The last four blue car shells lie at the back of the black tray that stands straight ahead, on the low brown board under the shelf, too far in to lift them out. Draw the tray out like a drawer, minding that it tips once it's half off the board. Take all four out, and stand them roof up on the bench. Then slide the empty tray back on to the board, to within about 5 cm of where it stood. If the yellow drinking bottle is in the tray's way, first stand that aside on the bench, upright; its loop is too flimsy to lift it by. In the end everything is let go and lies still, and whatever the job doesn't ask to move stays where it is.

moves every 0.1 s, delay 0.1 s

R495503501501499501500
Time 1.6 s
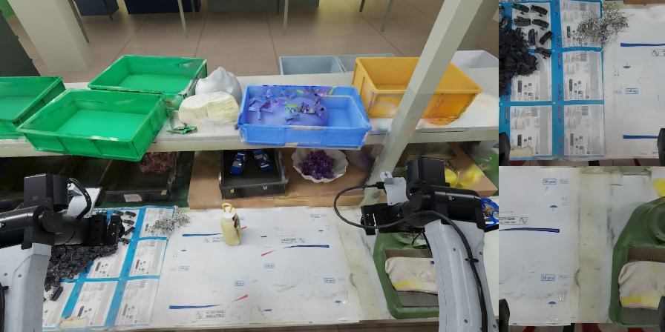C545 R580645344500590544600498504098 L403641337498588548600500505098

R490505502503498501500
R476511505508495503500
R463513506512493505500
R447519506516490508500
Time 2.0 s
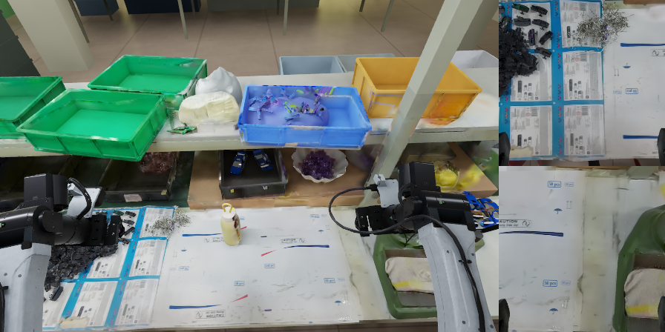C545 R577650346498588547600498508098 L403641337498588548600500505098

R436525507518488510500
R428532506519487512500
R427534506518487513500
R429536506517488512500
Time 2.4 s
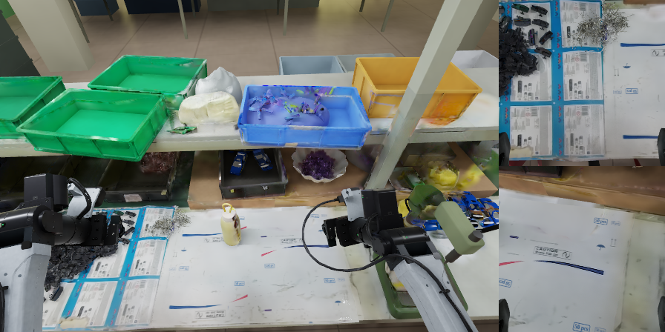C545 R555659351481573566597503525098 L403641337498588548600500505098

R431537506517488511500
R433539506517489510500
R435540507517489509500
R436545508515489508500
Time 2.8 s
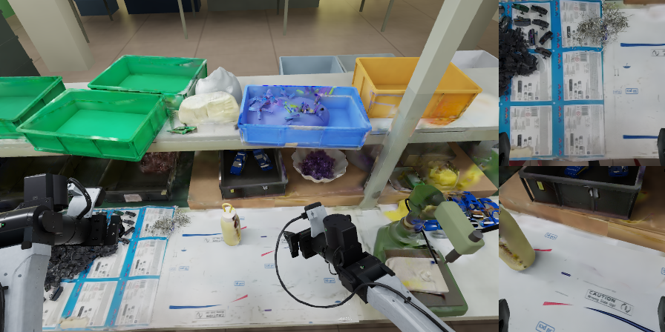C545 R525671356455545578588507547098 L403641337498588548600500505098

R436548508514489506500
R441547507513489505500
R444544507513489504500
R455538505511491502500
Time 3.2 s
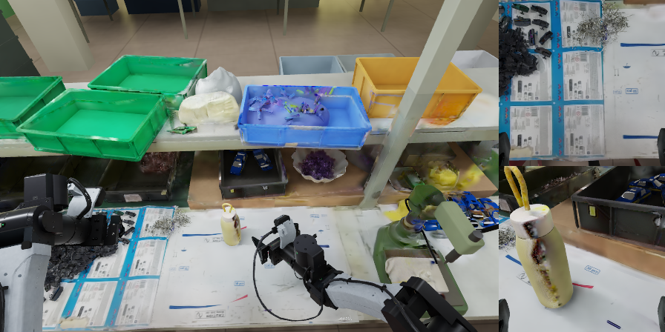C545 R503684361440521577580507560098 L403641337498588548600500505098

R461532503509492500500
R470515504508494500500
R475502506508496501500
R483491505507497502500
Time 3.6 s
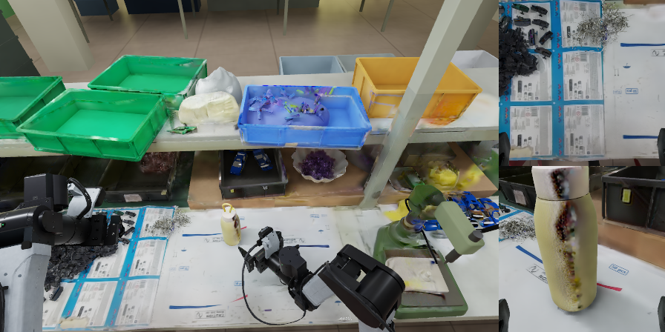C545 R495695361436518574576503565098 L403641337498588548600500505098

R488490504505498502500
R491490504504498502500
R491489504504499502500
R491490504504499502500
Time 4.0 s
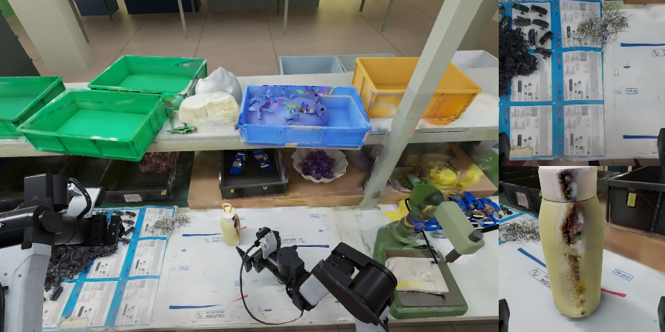C545 R493695361435517574575502566098 L403641337498588548600500505098

R491490504504499502500
R493492502503499501500
R496496500
R498498500
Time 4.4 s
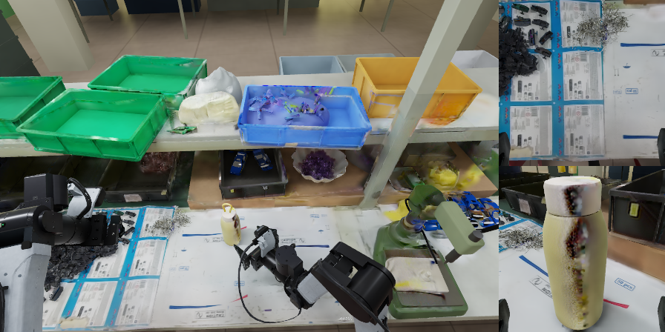C545 R491693362434513574575501566098 L403641337498588548600500505098

R499498500
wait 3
R497500503
R494501506
R486504513
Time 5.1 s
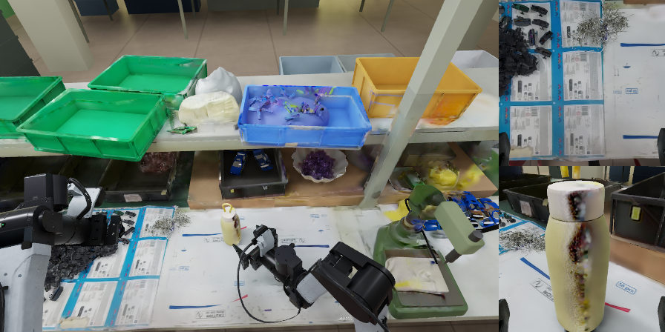C545 R490692362434512574575501567098 L403641337498588548600500505098

R481507518
R479509522
R479509523
R482508522
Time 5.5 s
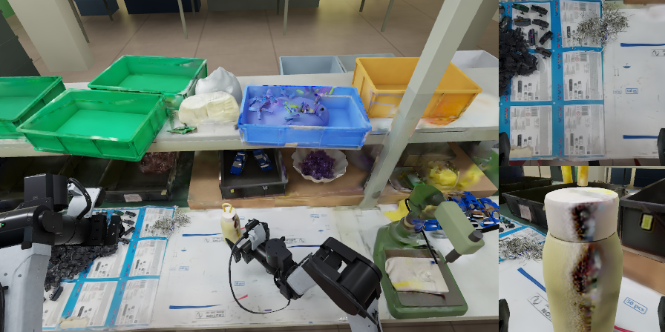C545 R482693370433511574574501567098 L403641337498588548600500505098

R485508520
R489507516
R491507513
R495507509
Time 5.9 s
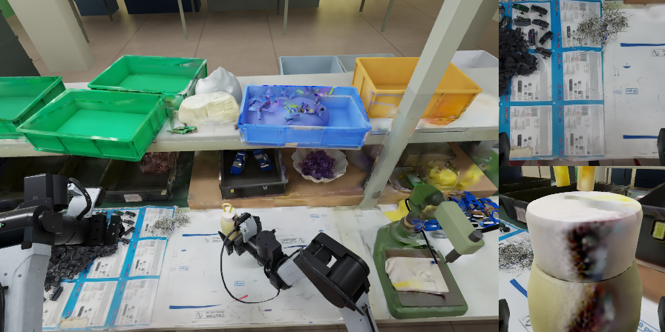C545 R477694375433511574574501567098 L403641337498588548600500505098

R497507507
R499507504
R501507502
R502507502
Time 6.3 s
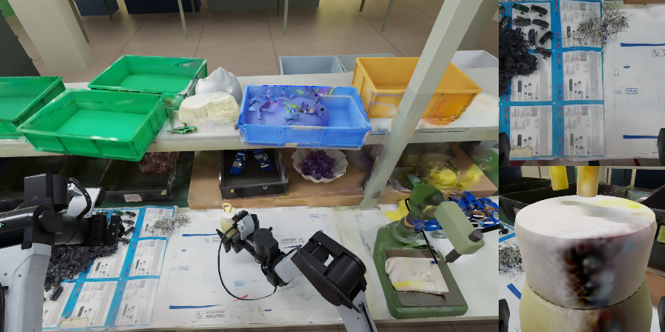C545 R476694376433511574574501567098 L403641337498588548600500505098

R502507501
R502507501
R502506501
R502504501
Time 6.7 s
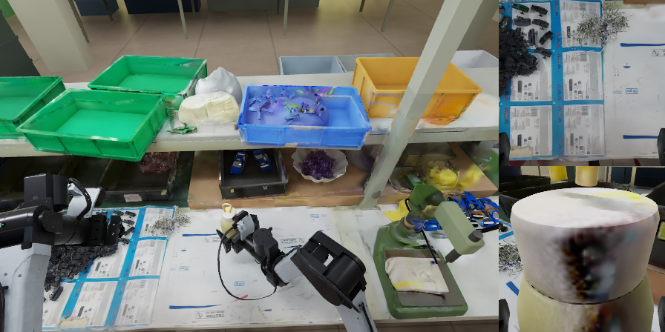C545 R476695377434512574574501567098 L403641337498588548600500505098

R501502501
hold
hold
hold
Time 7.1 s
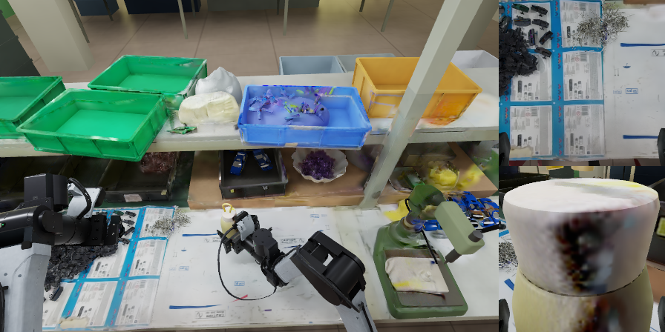C545 R476695377434513574575500567098 L403641337498588548600500505098

R500500501500500500460 L500500500500500500487
R500500501500500500460 L500500500500500500487
R500500501500500500460 L500500500500500500493
R500500500500500500460
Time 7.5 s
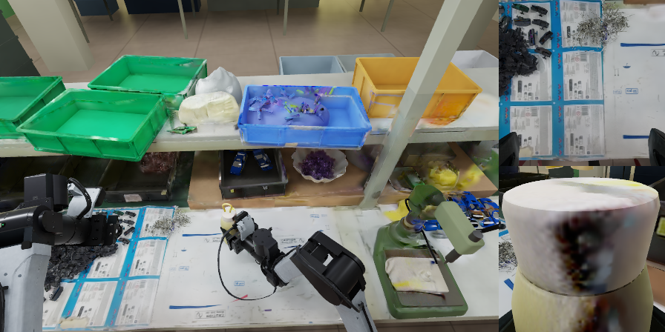C545 R476695377434513574575500567067 L403641337498588548600500505085

R500500500500500500460
R500500500500500500460
R501495500 L504502503501502501500
R501490501500502500490 L508504506501504502500
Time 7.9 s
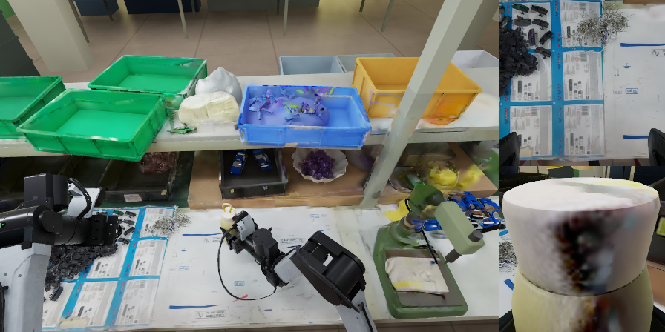C545 R476695377434513574575500567067 L403642337498588548600500505085

R509479502500506500490 L520508514503508504500
R518468503500510501490 L530511520505512506500
R541465506501514502490 L542517527506517509500
R561462509504516503490 L549521532507520511500
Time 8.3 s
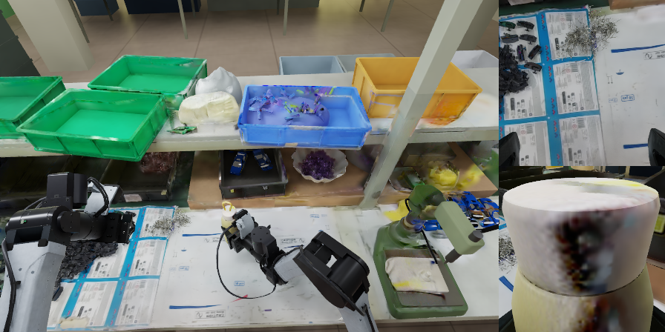C545 R479695377439519577578500562067 L413646345501585553599506490085

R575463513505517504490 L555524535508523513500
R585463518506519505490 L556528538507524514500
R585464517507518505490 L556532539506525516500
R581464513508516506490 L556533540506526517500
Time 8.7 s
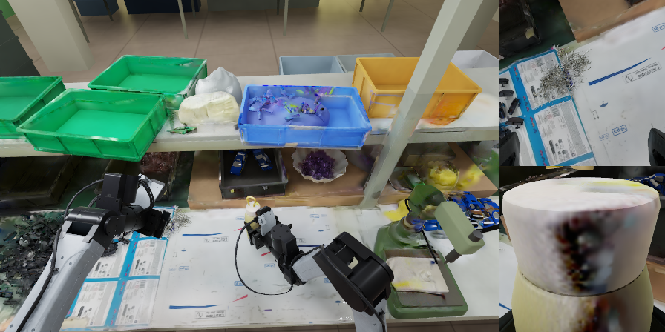C545 R505694382455522586589499546067 L433653359507579562591520465085

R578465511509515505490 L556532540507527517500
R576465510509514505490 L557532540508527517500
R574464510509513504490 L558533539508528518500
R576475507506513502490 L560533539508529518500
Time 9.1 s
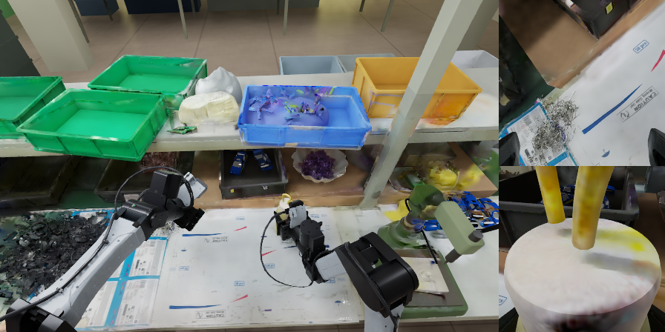C545 R529680389470506595595502530050 L453664375514573566574537443085

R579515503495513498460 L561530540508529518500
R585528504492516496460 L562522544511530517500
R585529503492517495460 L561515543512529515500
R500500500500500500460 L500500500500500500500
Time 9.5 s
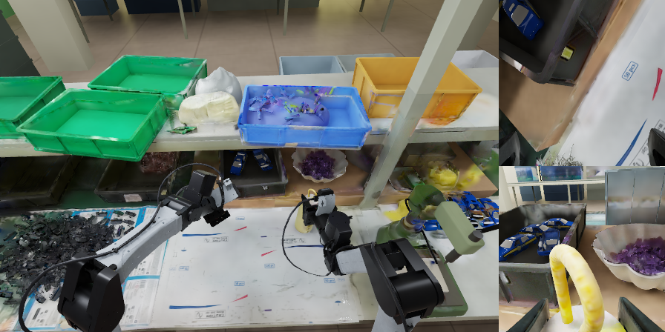C545 R548678393479505598598504521045 L470675387520573566550550430085

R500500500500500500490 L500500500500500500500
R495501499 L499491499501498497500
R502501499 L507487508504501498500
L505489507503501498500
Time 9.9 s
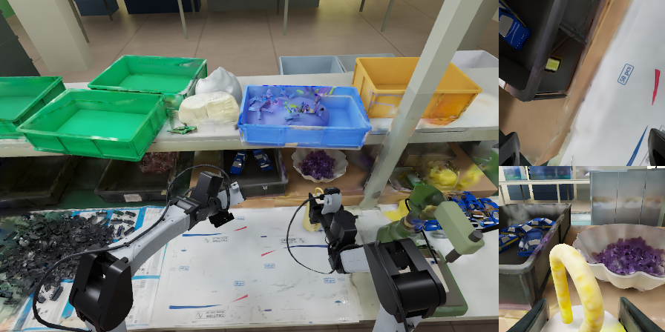C545 R552678394483505598599502517046 L471679387520574564546551427085

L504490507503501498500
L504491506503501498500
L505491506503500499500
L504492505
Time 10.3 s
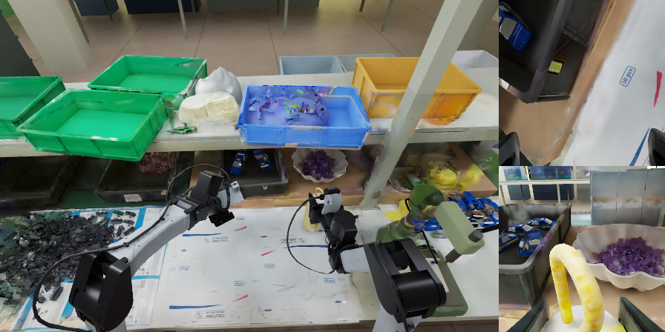C545 R552678394483505598599502517046 L472677388520573565546551428085

L502496504
R499501499
R499501499 L500503501
R498501499 L500501500
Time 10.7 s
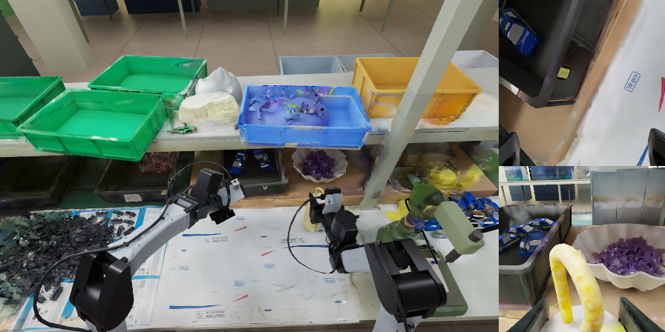C545 R552678394482505598598503518046 L472676389521572566547552428085

R498501499
R498501499
R499501499
R500501499500500500540
R500501499500500500540
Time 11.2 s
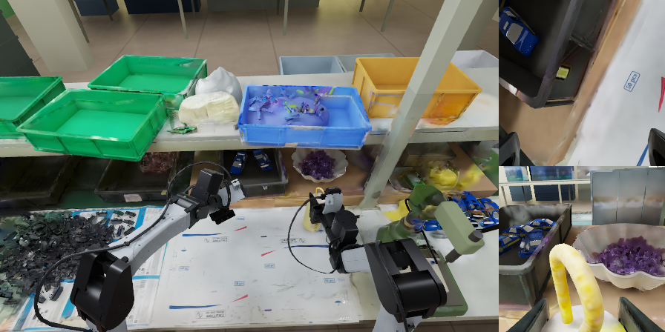C545 R552678394482505598598504518053 L472676389521572566547552428085

R500501499500500500540
R501501499500501498516
R502501499500501498509
R503501500
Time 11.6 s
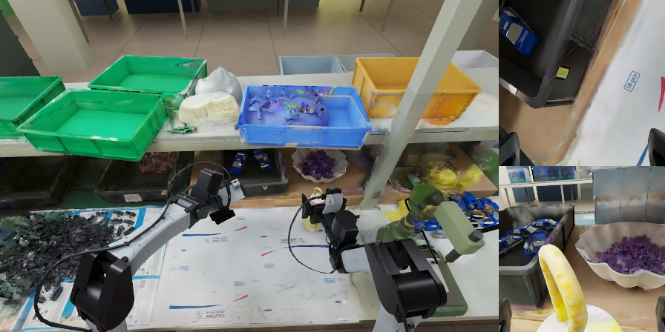C545 R552678394481505598598506519097 L472676389521572566547552428085

R503501500
hold
hold
R500503498 L503500502501502500500
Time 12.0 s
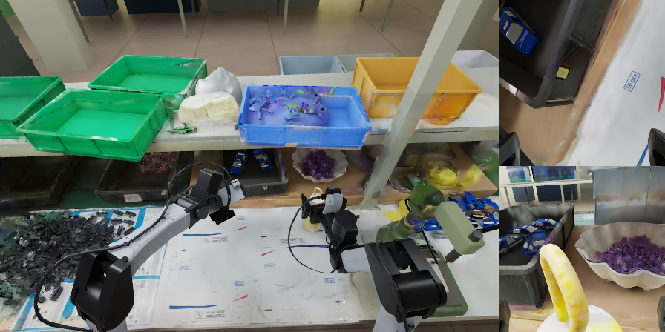C545 R552678394481505598598505519098 L472676389521572566547552428085

R500504497 L507501505501504501500
R500508494499501499500 L516505510503509504500
R500511493499502499500 L524510515504513506500
R500517494498502498500 L534516519505519509500
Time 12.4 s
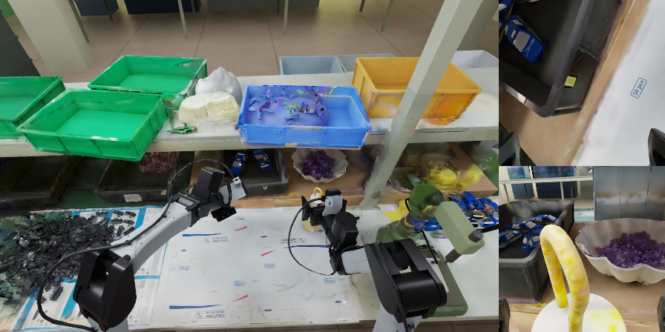C545 R552680393481507598598504519098 L474675392522570568544555429085

R499522495498502498500 L542518521505524511500
R498524497498502498500 L543518521506526511500
R498523498497502498500 L540519520507526511500
R499520499498502499500 L535521519505520508500
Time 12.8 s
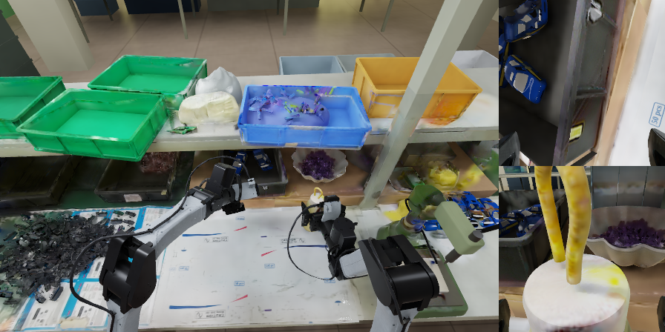C545 R552687391483510598599503517098 L485680401528568568524563426085

R499516500499502499500 L532523519502514506500
R499515500 L527524516500509503500
R498514499498502499500 L522525513499507502500
R498511499 L517523509498505501500
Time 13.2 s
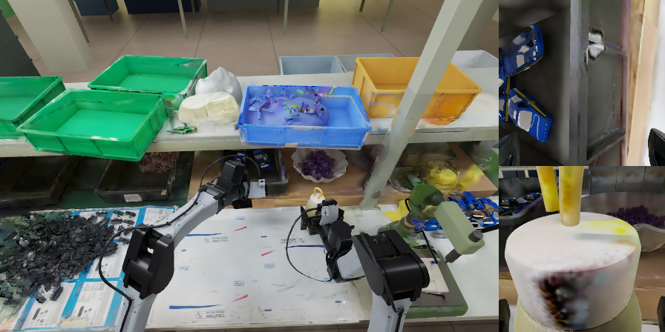C545 R553693391485513598599502515098 L493686410533566567512568428085

R498508500 L514521507498504501500
R499506500 L511517502497504501500
R499504500 L509514500497504501500
R498502500 L508511497498504500500
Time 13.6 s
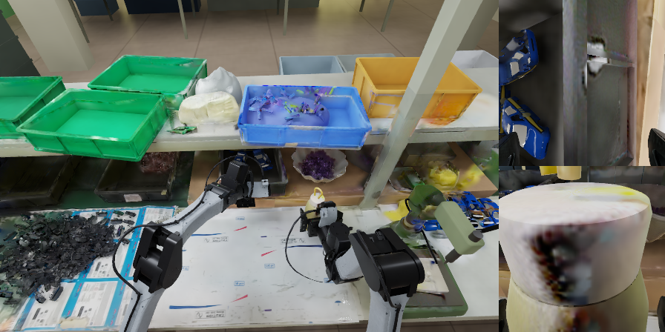C545 R553695391485514598599502515098 L495689413533566567510568428085

L507509496498503500500
L507510495497503500500
R498499500 L506510495497503500500
R498499499 L506510495497503500500
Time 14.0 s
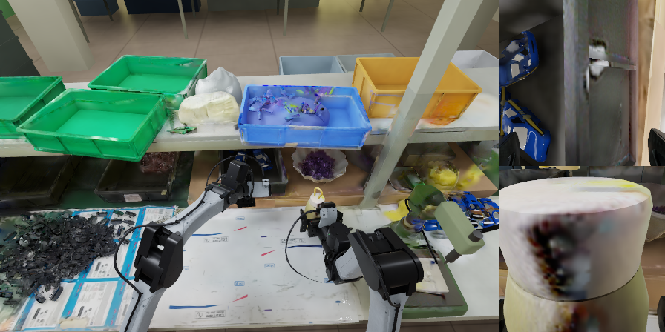C545 R553695391485514598599502514098 L496689414533566567510568428085

L506510495497503501500
L505510496498502501500
L504506497
L503502498
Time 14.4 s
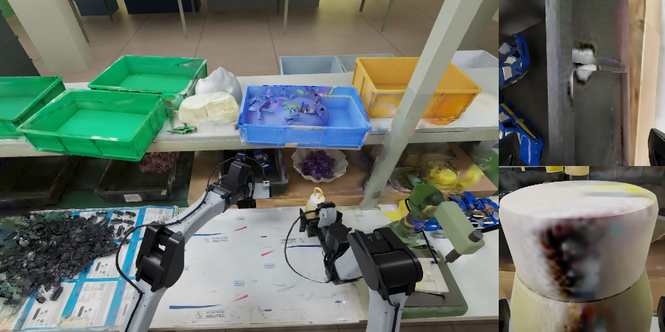C545 R552695391486513598599501514098 L497692413534568565509567426085

hold
hold
hold
R500500500500500500460
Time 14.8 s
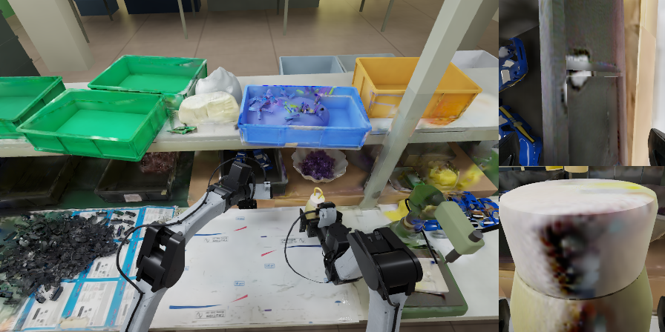C545 R552695391486513598599501514098 L497692413534568565508567426085

R500500500500500500460
R500500500500500500460
R500500501500500500460
R500500501500500500460
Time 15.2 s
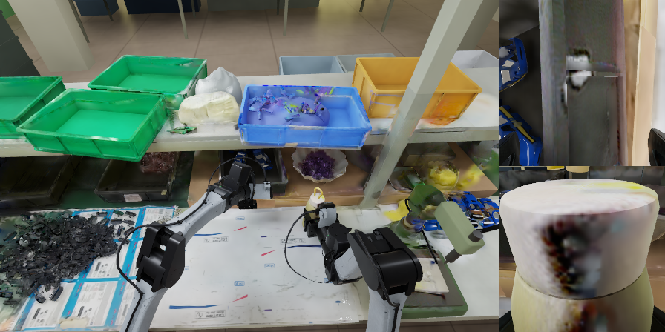C545 R552695391486513598599501514067 L497692413534568565508567426085

R500500500500500500460
R500495501500501500490
R501490501500502500490
R509479502500505500490
R518467503500507500490
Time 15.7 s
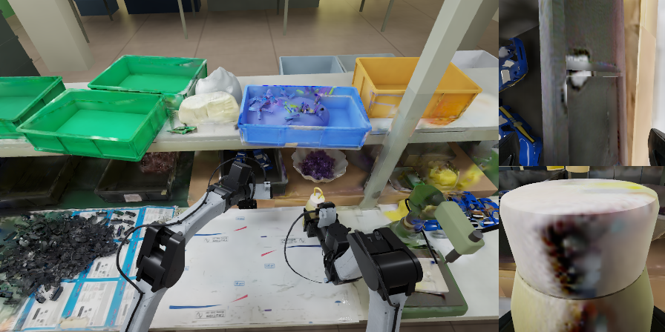C545 R552695391487514598599501513067 L497692413534568565508567426085

R537464507503510500490
R553461511506511501490
R564461515508512501490
R561462515509510500490
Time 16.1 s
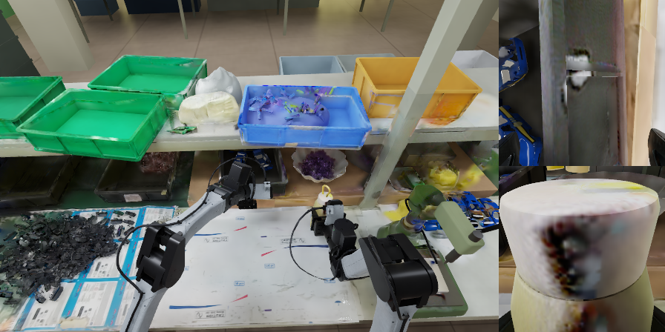C545 R566695391498522597600501502067 L497692413534568565508567426085

R550466516510507500490
R542470517511505499490
R531478517510504499490
R522485517510503498490
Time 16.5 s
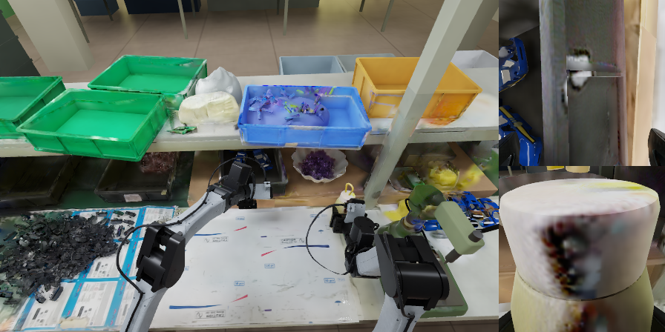C545 R580695392507522597600501492067 L497692413534568565508567426085

R514490514509503498490
R511496512507503499490
R509497509504502499490
R508498508503503499490
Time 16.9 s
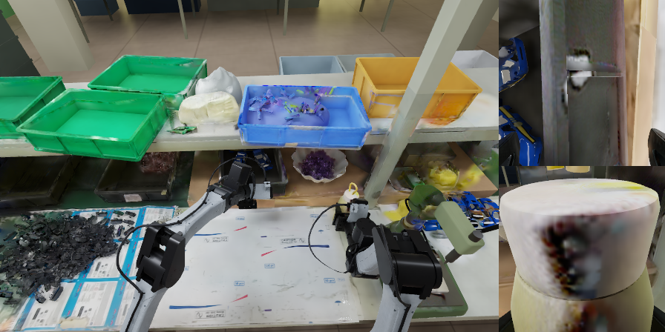C545 R582695395509515599600501491067 L497692413534568565508567426085

R508498507502502499490
R508498506
R507498506
R508498506
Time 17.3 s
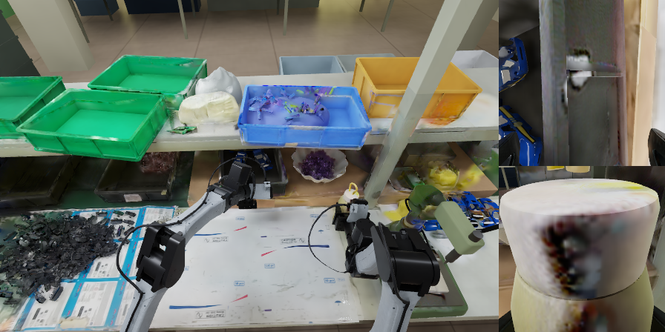C545 R583695395509513599600501490067 L497692413534568565508567426085

R508498506
R508498506
R507498504
R507498504
R506498503
